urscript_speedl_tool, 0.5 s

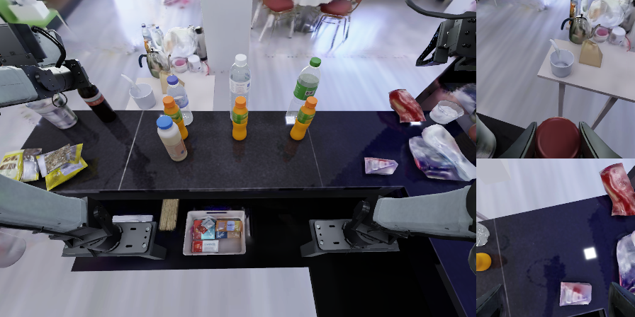R 406 231 364, 11 83 54, 98 0 -18, 70. L -459 371 497, -29 50 82, 94 0 34, 28. Camera 554, 2 86 51, 100 -2 0

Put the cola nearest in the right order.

speedl(in_tool([0.000, 0.000, 0.000, 0.00, 0.00, 0.00]), a=5) # right
rq_move(73) # right
speedl(in_tool([0.042, -0.002, -0.030, 0.01, -0.06, -0.01]), a=5) # left
rq_move(255) # left
